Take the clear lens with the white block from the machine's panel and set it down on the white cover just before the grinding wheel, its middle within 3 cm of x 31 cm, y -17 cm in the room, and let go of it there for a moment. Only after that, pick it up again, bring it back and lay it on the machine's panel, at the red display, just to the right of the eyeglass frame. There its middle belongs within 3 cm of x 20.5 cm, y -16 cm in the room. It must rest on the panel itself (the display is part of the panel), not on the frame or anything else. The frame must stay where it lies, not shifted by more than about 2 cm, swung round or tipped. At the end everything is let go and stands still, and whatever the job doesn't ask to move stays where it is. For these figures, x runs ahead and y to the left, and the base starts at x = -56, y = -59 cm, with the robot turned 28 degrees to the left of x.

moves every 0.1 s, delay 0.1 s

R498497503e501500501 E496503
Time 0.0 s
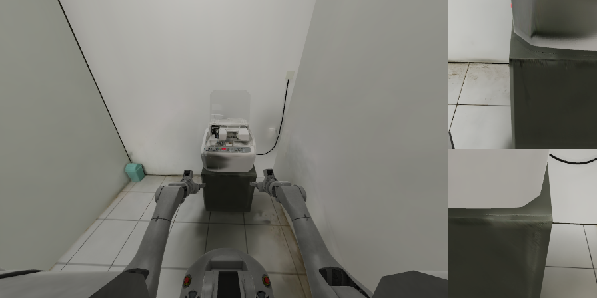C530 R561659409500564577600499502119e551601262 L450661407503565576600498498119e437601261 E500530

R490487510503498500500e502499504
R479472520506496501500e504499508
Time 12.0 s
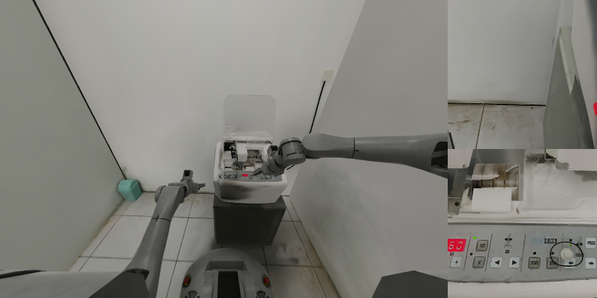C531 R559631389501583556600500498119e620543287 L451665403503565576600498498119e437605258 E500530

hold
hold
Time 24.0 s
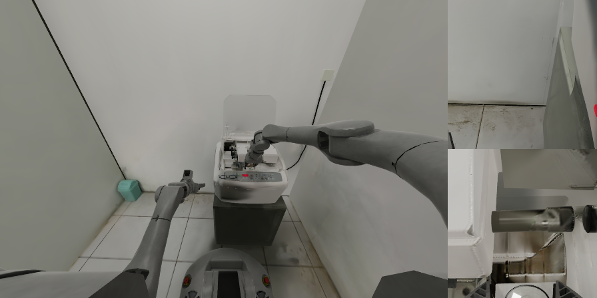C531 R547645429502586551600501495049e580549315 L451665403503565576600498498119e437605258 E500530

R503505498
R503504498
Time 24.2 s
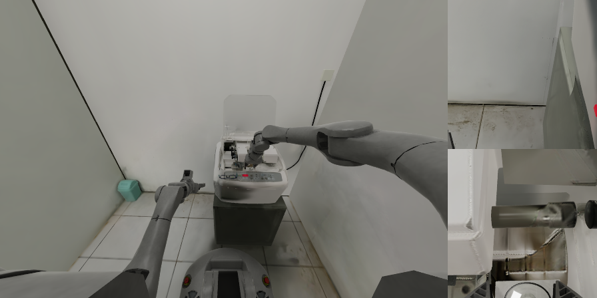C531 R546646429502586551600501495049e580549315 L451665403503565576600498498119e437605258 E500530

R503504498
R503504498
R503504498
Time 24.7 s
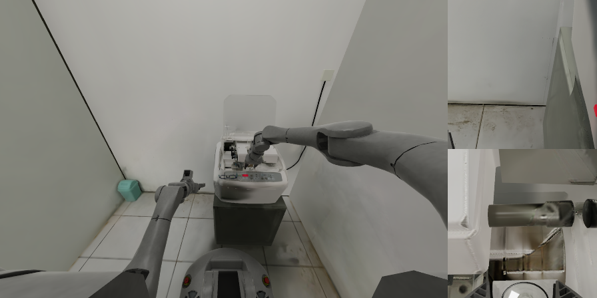C531 R547646429503586551600500495049e580549315 L451665403503565576600498498119e437605258 E500530

hold
hold
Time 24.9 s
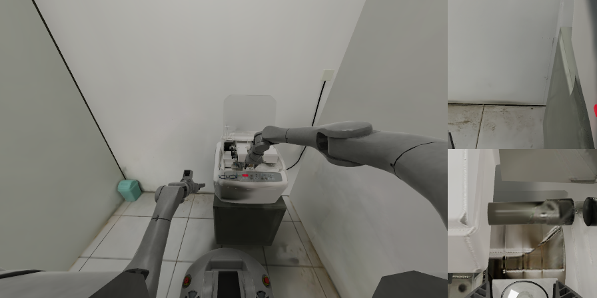C531 R547647428503586551600500495049e580549315 L451665403503565576600498498119e437605258 E500530

hold
R500500499500500500460
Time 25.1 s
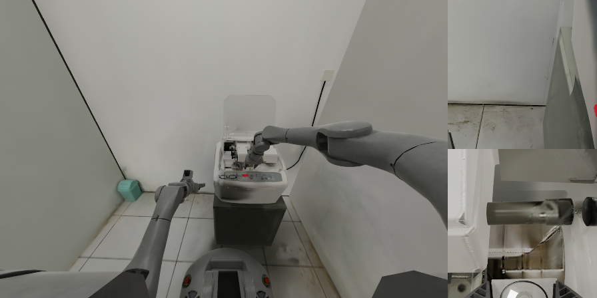C531 R547647428503586551600500495049e580549315 L451665403503565576600498498119e437605258 E500530

R500500500500500500460
R500500500500500500478
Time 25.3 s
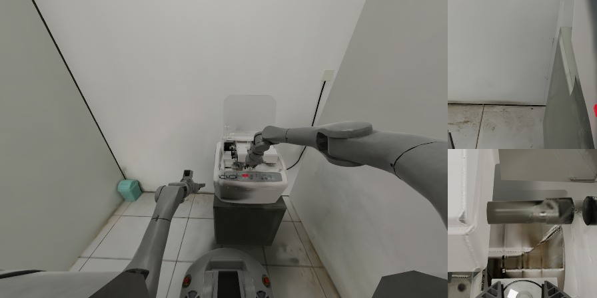C531 R547647428503586551600500495021e580549315 L451665403503565576600498498119e437605258 E500530

hold
hold
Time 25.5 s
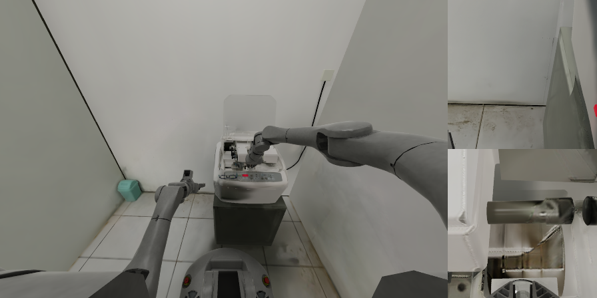C531 R547647428503586551600500495012e580549315 L451665403503565576600498498119e437605258 E500530

hold
R498485497500500500505
R497470494
R496474498
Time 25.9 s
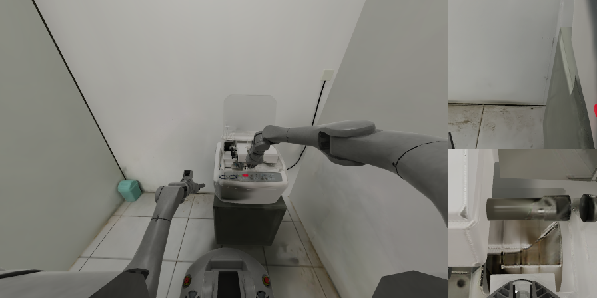C531 R547644427503586550600499495012e581548314 L451665403503565576600498498119e437605258 E500530

R499488501
R498497501
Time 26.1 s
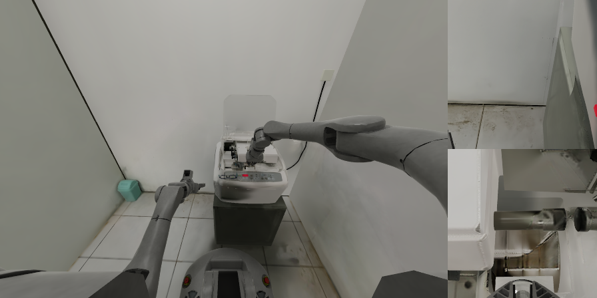C531 R547640427503586551600499495012e583546314 L451665403503565576600498498119e437605258 E500530

R498497500
R498497501
R498497501
R498498501
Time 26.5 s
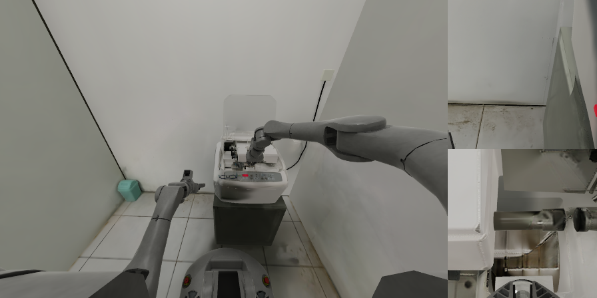C531 R547640427503586550600499495012e584545314 L451665403503565576600498498119e437605258 E500530

hold
hold
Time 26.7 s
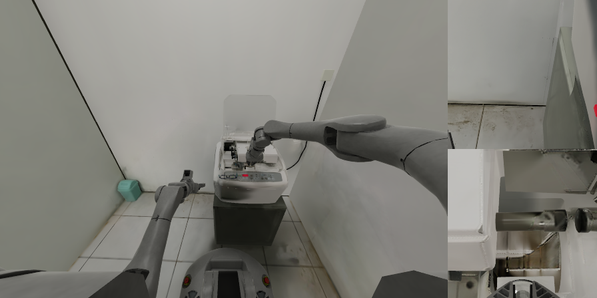C531 R547640427503586550600499495012e584545314 L451665403503565576600498498119e437605258 E500530

hold
R493497487
R486493474
R489494479
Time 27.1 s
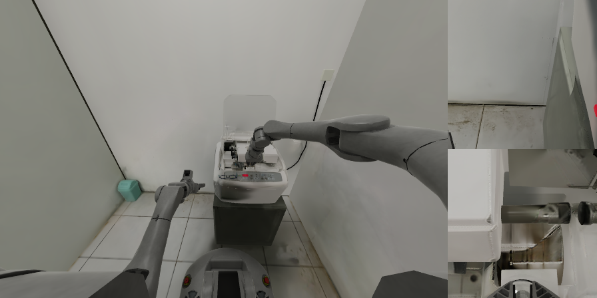C531 R545639423503587550600499496012e586545314 L451665403503565576600498498119e437605258 E500530

R490497480
R487499475
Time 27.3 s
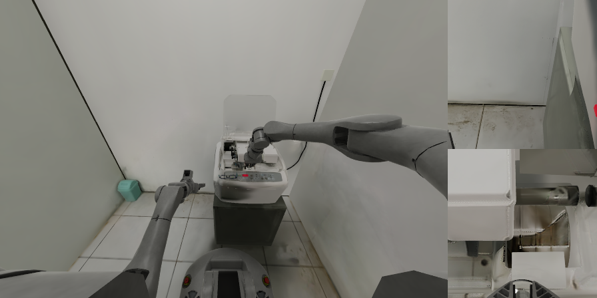C531 R542638419503586550600499496012e589544312 L451665403503565576600498498119e437605258 E500530

R487500478
R491506483e508493498
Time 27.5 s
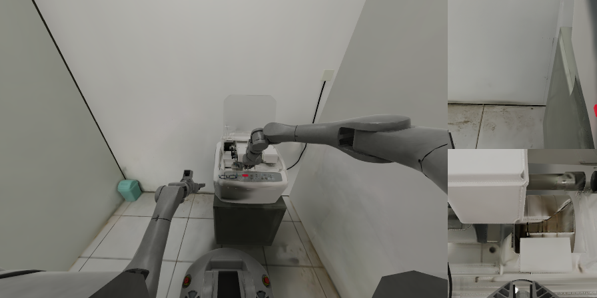C531 R540637414503586550600499496012e592544311 L451665403503565576600498498119e437605258 E500530

R492510485e505492499
R491505489
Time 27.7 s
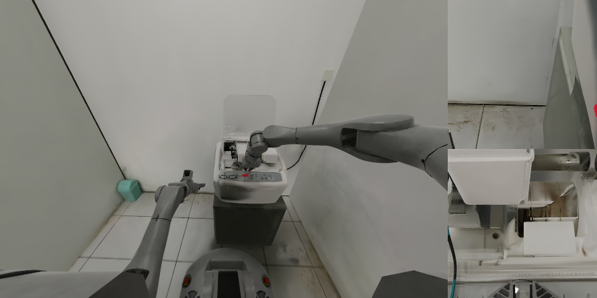C531 R538640410503587550600499495012e593543311 L451665403503565576600498498119e437605258 E500530

R492504491
R496506491
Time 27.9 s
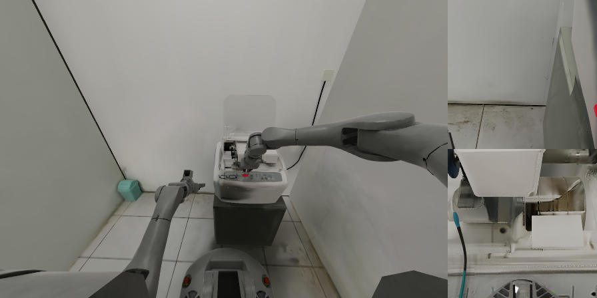C531 R536640408502586551600500496012e594543311 L451665403503565576600498498119e437605258 E500530

R499507493e501493501
R500508495e500491502
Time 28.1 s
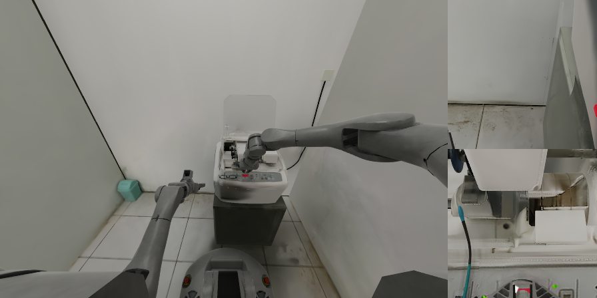C531 R536641406503586550600499495012e594542311 L451665403503565576600498498119e437605258 E500530

R497501502
R498503502
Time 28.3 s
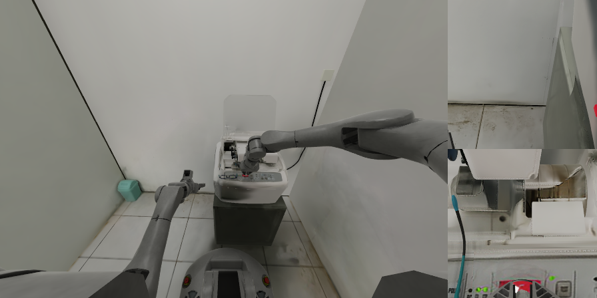C531 R536642406503586550600499495012e594541311 L451665403503565576600498498119e437605258 E500530

R500506500
R501507500
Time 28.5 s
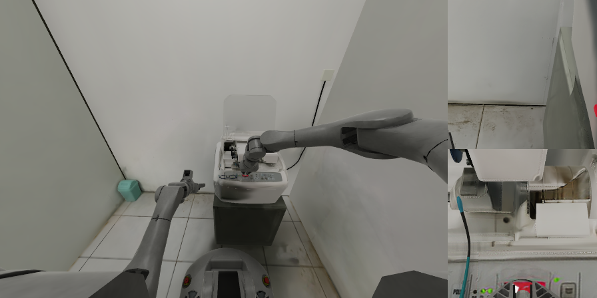C531 R535643406502586550600500496012e594541311 L451665403503565576600498498119e437605258 E500530

R501508500e497493503
R502506500e498492503
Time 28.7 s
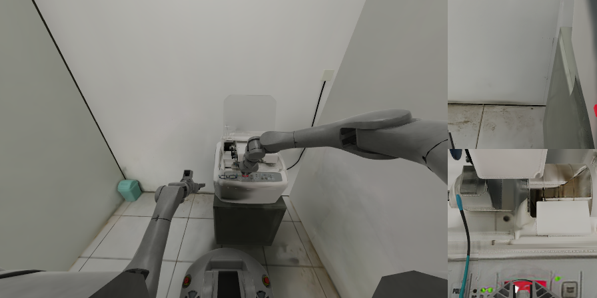C531 R535644406503587550600500496012e593541311 L451665403503565576600498498119e437605258 E500530

R500497504
R500499502
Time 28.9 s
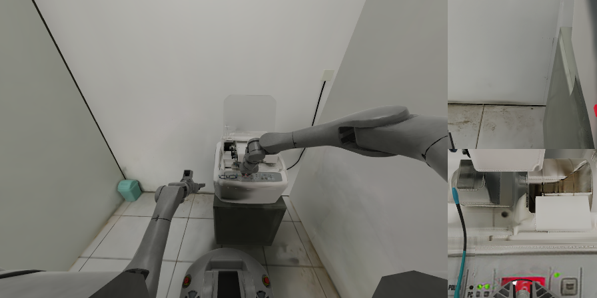C531 R535645406503586550600499496012e593539312 L451665403503565576600498498119e437605258 E500530

hold
hold
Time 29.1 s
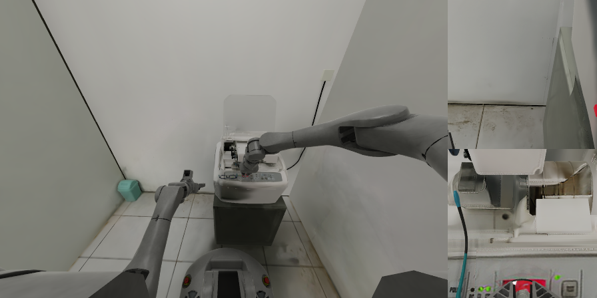C531 R535645406503586550600499496012e593539312 L451665403503565576600498498119e437605258 E500530

R501501500500500500525
R501501500500500500525
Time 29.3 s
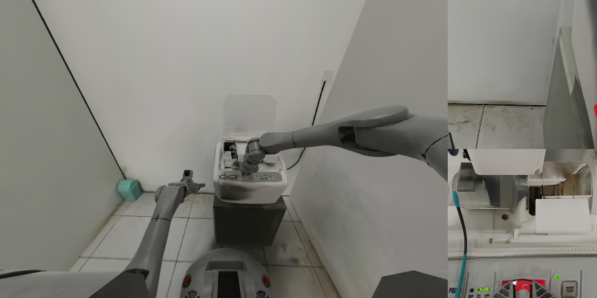C531 R535645406503586550600499496016e593539312 L451665403503565576600498498119e437605258 E500530

R501500500500500500515
hold
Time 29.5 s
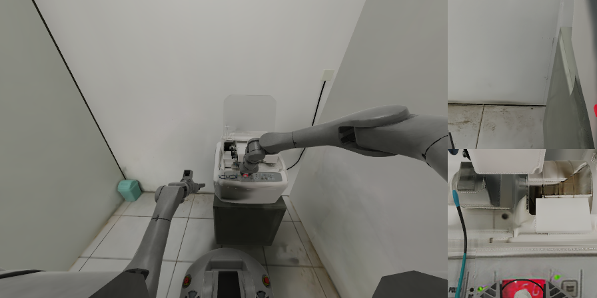C531 R535645406503586550600499496034e593539312 L451665403503565576600498498119e437605258 E500530

hold
hold
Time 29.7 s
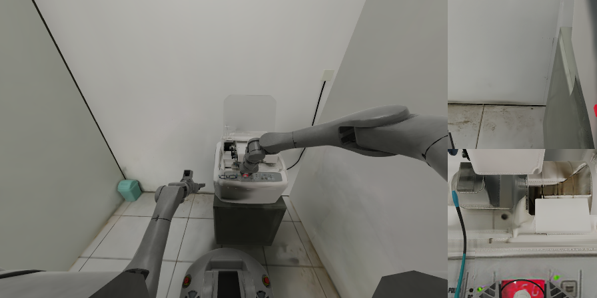C531 R535645406503586550600500496034e593539312 L451665403503565576600498498119e437605258 E500530

hold
R500489497
R500479494
R499474487503500500500
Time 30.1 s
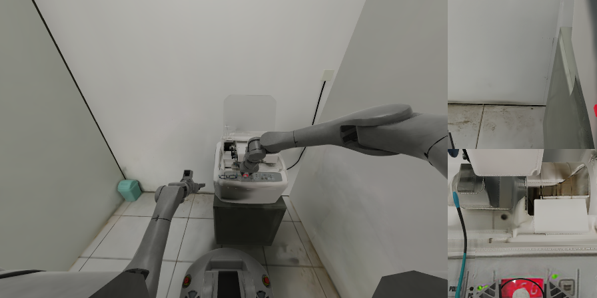C531 R536643405503586550600499495034e594538311 L451665403503565576600498498119e437605258 E500530

R498473481506500500500
R498474477508500500500e519477491
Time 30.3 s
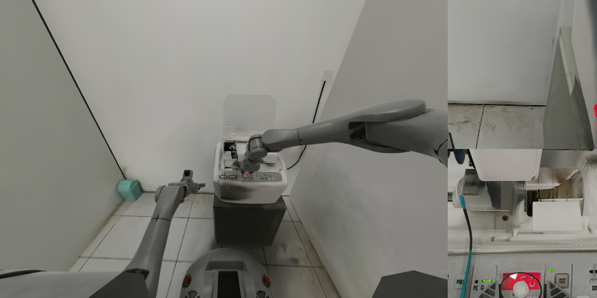C531 R535638402503585553600499495034e597535310 L451665403503565576600498498119e437605258 E500530

R500475476508500500500e516473492
R496477491506499500500
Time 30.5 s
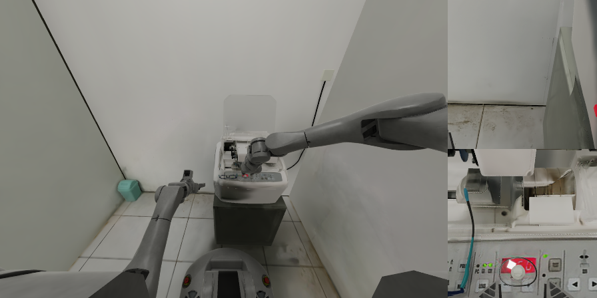C531 R536634396503583556600499495034e601531308 L451665403503565576600498498119e437605258 E500530

R497488500
R500497501
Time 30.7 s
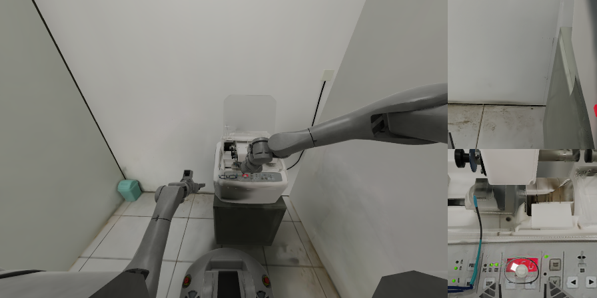C531 R535630395503581559600500496034e602528307 L451665403503565576600498498119e437605258 E500530

hold
hold
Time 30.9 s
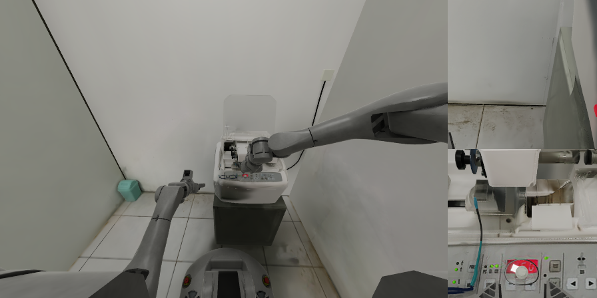C531 R535630395503581559600500496034e602528307 L451665403503565576600498498119e437605258 E500530

hold
hold
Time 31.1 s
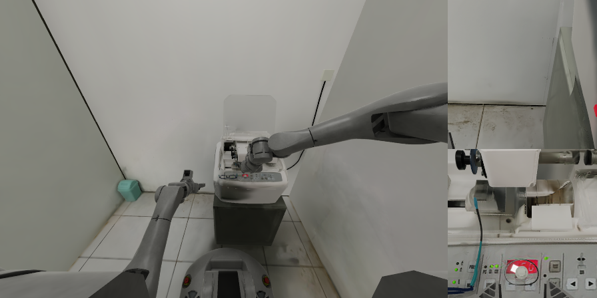C531 R535630395503580559600499496034e602528307 L451665403503565576600498498119e437605258 E500530

hold
hold
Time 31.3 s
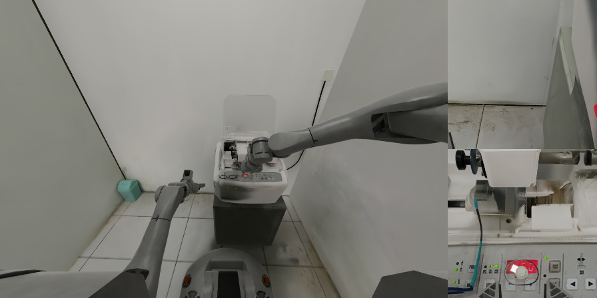C531 R535630395503580559600499496034e602528307 L451665403503565576600498498119e437605258 E500530

hold
hold
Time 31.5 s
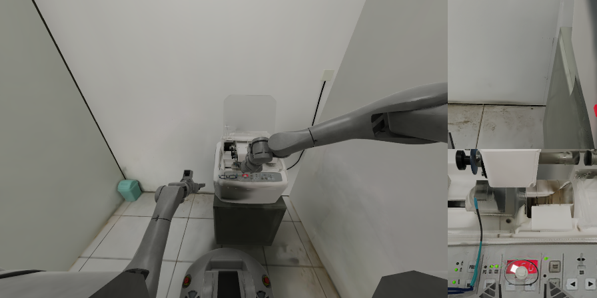C531 R535630395503580559600499496034e602528307 L451665403503565576600498498119e437605258 E500530

hold
hold
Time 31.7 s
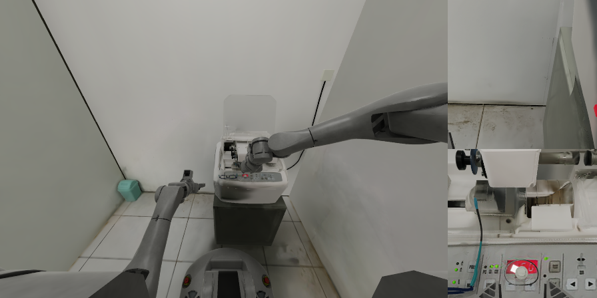C531 R535630395503580559600499496034e602528307 L451665403503565576600498498119e437605258 E500530

hold
hold
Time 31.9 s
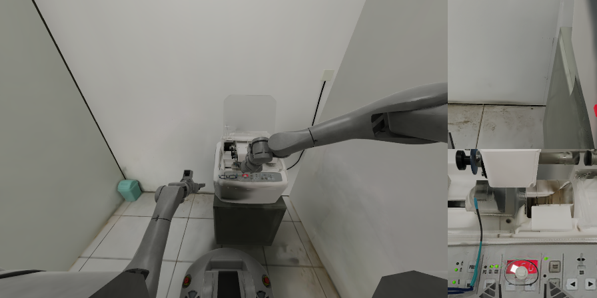C531 R535630395503580559600499496034e602528307 L451665403503565576600498498119e437605258 E500530

done
